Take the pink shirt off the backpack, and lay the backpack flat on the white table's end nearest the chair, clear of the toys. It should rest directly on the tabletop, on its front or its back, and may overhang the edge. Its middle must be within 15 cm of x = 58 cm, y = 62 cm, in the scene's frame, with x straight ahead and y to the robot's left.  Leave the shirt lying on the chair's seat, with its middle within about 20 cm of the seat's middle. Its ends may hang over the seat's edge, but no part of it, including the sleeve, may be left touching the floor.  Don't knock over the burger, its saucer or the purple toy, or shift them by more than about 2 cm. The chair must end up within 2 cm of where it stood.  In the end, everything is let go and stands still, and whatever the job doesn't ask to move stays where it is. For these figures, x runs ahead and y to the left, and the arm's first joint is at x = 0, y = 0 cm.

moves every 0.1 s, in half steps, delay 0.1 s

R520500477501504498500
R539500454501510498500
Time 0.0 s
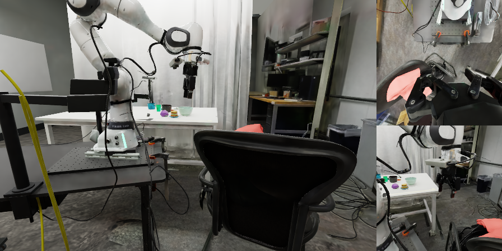C513 R499522469488599493478504598089e392420462

R558500433501514496500
R572498417499516496494
R580498413499516496494
R583498412499514497495
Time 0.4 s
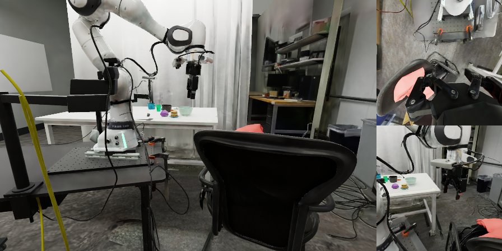C513 R504522461490599495486503599086e396419462

R585500412499512497500
R585500412499512497500
R585500412499512497500
R585500412499514497494
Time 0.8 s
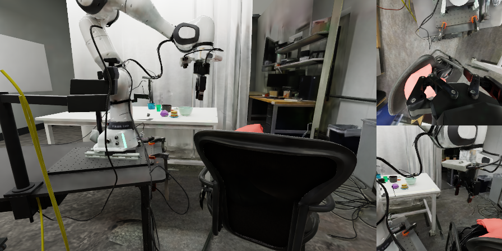C513 R514522450492600497494503600083e405417462

R585500411499514497494
R585500412499514497500
R585500412501512498500
R586500415501514496500
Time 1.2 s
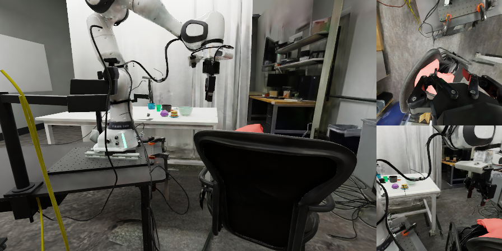C513 R522522440493600497501503600077e414417462

R587500418503514497500
R587500418504514495495
R587500418504514495495
R587500418504514495500
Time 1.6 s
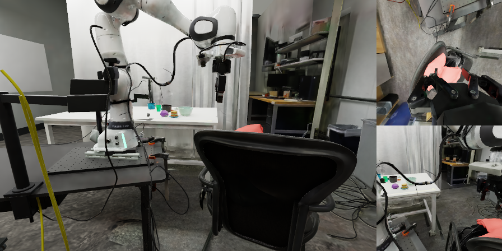C513 R532522428495600497509503600077e425417461

R588500416502514494500
R588500416502514494500
R584500421501512496500
R567500438503508497500
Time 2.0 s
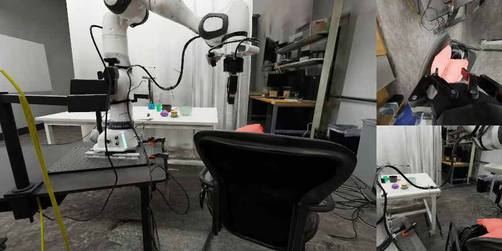C513 R543522416497600498519502598072e437420459

R560500447503508497494
R551498454503506499494
R546494458503506499495
R540494463
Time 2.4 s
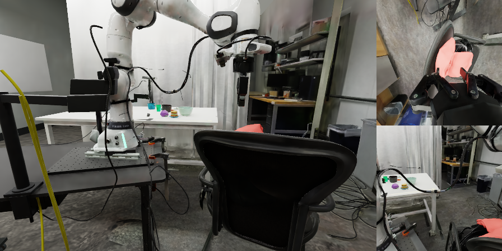C513 R550523408499600498524502597066e445422457

R534494469504504499500
R528494474
R525496477
R522496478504502501500
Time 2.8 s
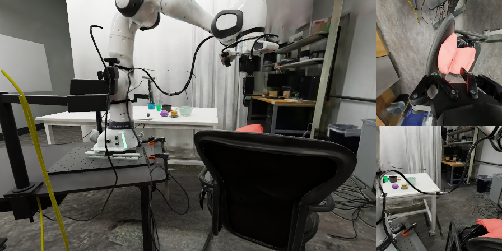C513 R554522404500600498526502596066e449424456

R522496478
R522494478504502499500
R518494483
R513494487
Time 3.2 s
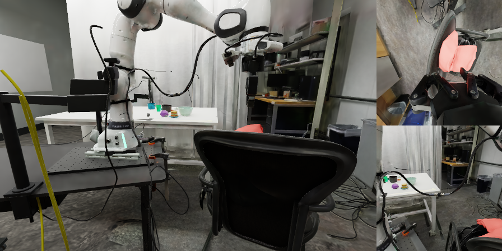C513 R556522402500600498528502596066e451425456

R509494492
R508494494
R508494496
R506494496
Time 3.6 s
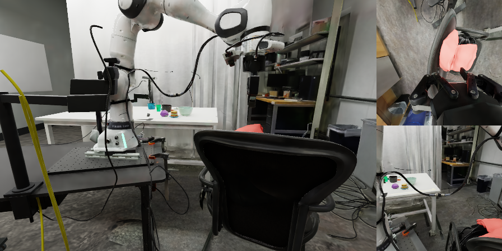C513 R556522401500600499528501596066e452426455

R506496496
R504498495
R503500497
hold
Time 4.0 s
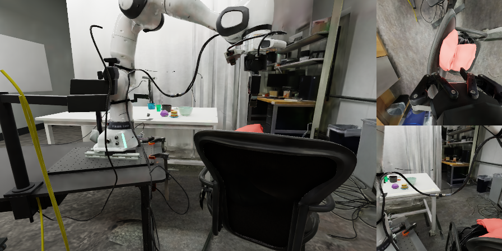C513 R557522401500600500528500596066e453426455

hold
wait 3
R497530501
R496560499500502500500
R496572499
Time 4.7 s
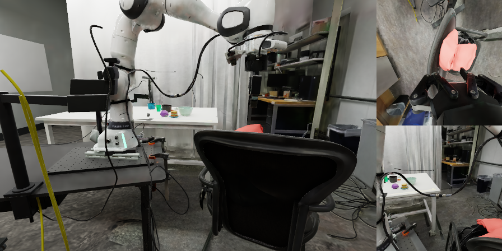C513 R557523401499600501528500596066e454427455

R497590497498504499500
R497590497
R499584497
R498558499497502495500
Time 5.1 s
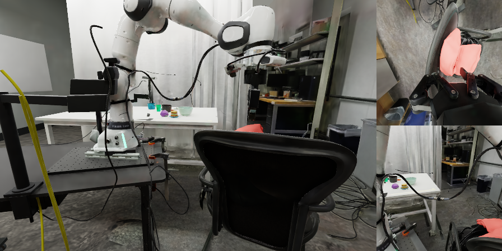C513 R557533401498600501529500596066e457429454

R500548500497502495500
R501540503497502495500
R501538504
R501536504
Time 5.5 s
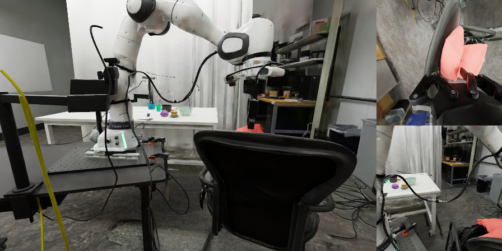C513 R556542400497600500530501595066e460431454

R501534504
R503530505
R502526507
R502526507500498494500
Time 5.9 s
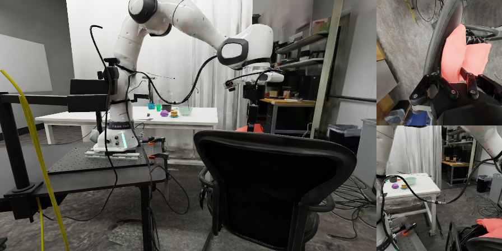C513 R556546400497600500531501595066e462432454

R502526507500498494500
R502520507
R500516506
R499516508
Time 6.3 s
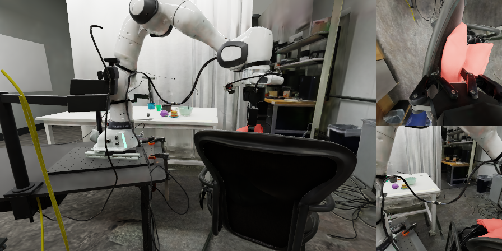C513 R557548399498600500530500595066e462432454

R499514508
R499514510
R496512511
R496508511
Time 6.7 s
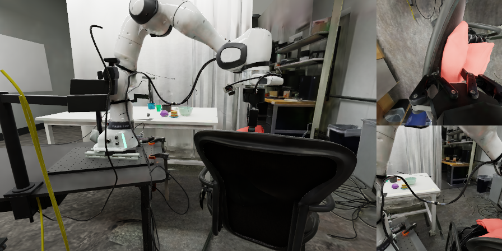C513 R557549399499600500530500595066e462432453

R497502508
R499494502
R499490497
R499490497
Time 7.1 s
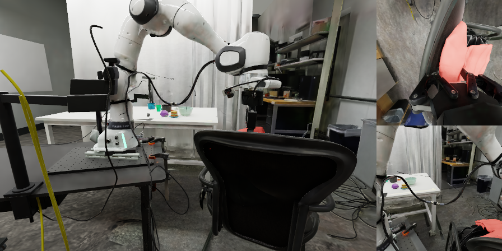C513 R557551401499600500529500596066e462432454

R501490498
R500490500
R500492500
R499496502
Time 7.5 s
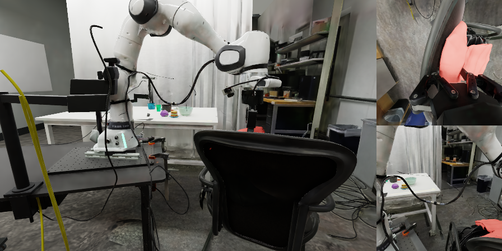C513 R557550400500600500530500596066e462432453

hold
hold
hold
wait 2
R500500500499500502460
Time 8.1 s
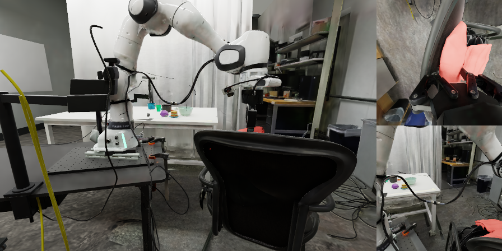C513 R557550400500600500530500596066e462432454

R500500500499500502460
R498500499499500502460
R498500499499500502460
R498500499499502502460
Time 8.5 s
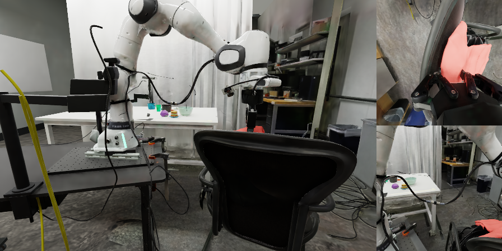C513 R557550401500600500529500596056e462432454

R498500499499502502460
hold
hold
hold
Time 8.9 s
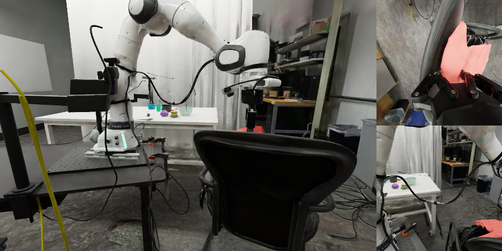C513 R556550401500600500530500595056e462432454

hold
R508454507
R517410518
R525370527
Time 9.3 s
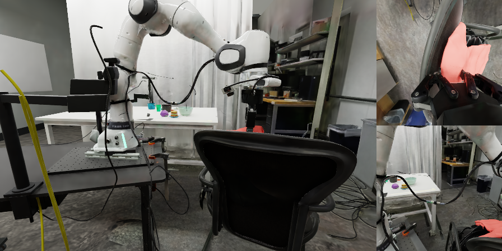C513 R557548401499600500530500595056e461431454

R529346533
R535346541499502496490
R538356549499506496490
R550376563501520492490
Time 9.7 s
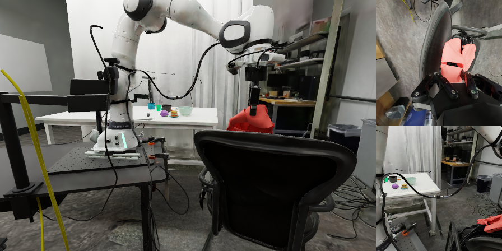C513 R561527408500600501531499595056e456428456

R558394577502534488490
R560418577504536487490
R558436577504536487490
R555446574506532487490
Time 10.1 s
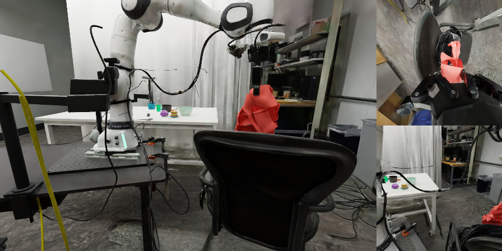C513 R568511419506600501544496590056e452426459

R540464551505524491490
R543466555506524489490
R545468560508526488490
R554464571509528486490
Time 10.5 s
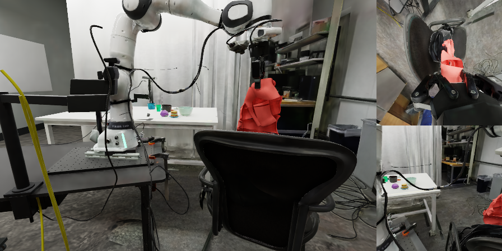C513 R573506427509600501555494583056e452425461

R547470556506520487490
R551474562506526487490
R556478565509532486490
R552482558509530486490
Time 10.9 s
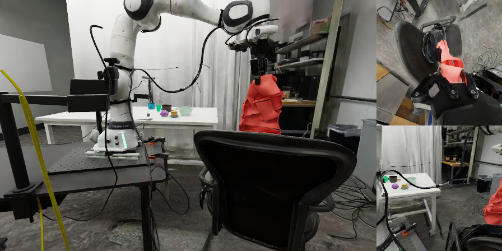C513 R578502437513599502566490574056e452425463

R558486566511534487490
R562488572511538487490
R555492557510530489490
R561498563510534489490
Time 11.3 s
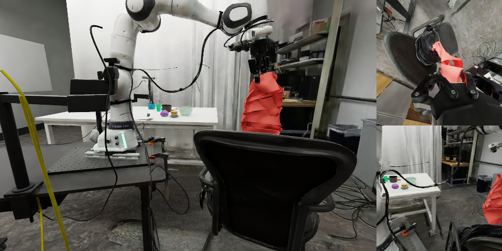C513 R583500447518598502578485561056e452425465

R566504567510538489490
R562506555510532491490
R565508564510532489490
R569510570510536489490
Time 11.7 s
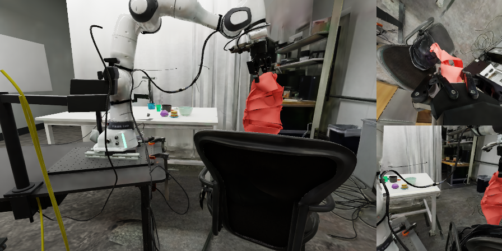C513 R588500456521598502586480546056e454426467

R563508557510530489490
R565510564510534489490
R569510570510538489490
R561508557510532491490
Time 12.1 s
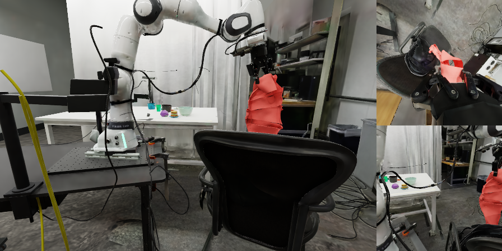C513 R593501465524597502592476530056e457428470

R563514564510534491490
R567520565510538489490
R559518550508530490490
R561526557510532491490
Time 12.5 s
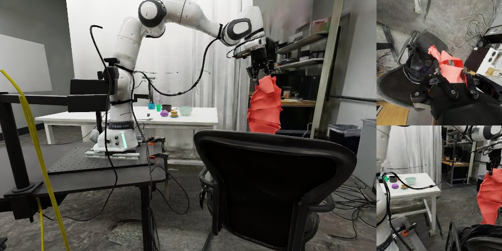C513 R598503475527596502595473512056e460430473

R564532560513536492490
R558526547511530493490
R559532551513530494490
R557532549513530494490
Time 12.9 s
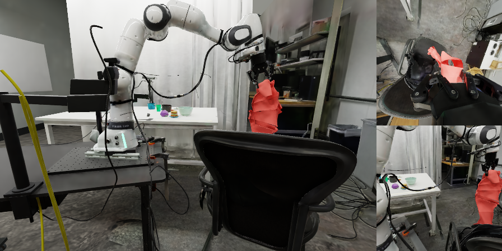C513 R603507483529596502596471495056e464433476

R557532549515528492490
R549524538511520493490
R546522532511518493490
R544518527509516492490
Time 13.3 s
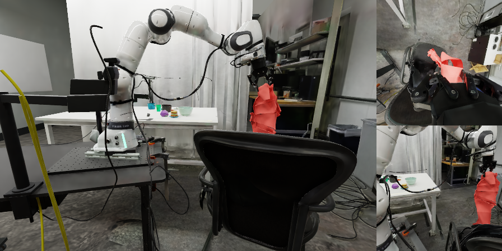C513 R606511490530595503594471481056e467436479

R542516527509516492490
R540516526508514494490
R537514523508512494490
R537512521508510494490
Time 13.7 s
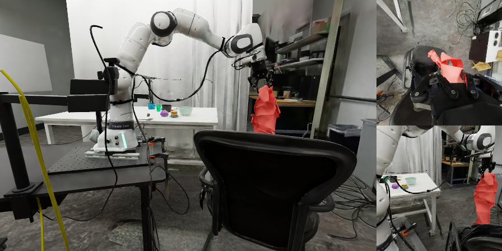C513 R608513492530595503592472474056e469438480

R536512518506510494490
R536512518506510494490
R534510518506508494490
R531508515504506493490
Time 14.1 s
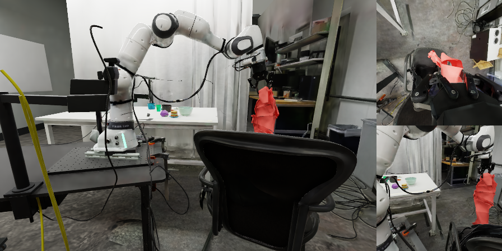C513 R610515495530595504591472468056e470440481

R528504510504504493490
R528502505504502493490
R526502505504500495490
R526502505502500494490
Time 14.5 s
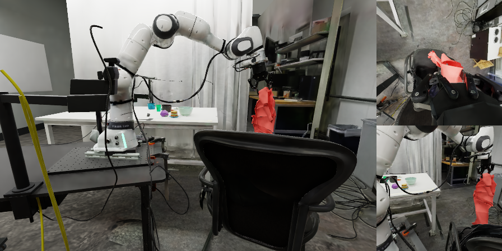C513 R610516496531595504590472467056e471440482

R522504503
R516504503
R509502503
hold
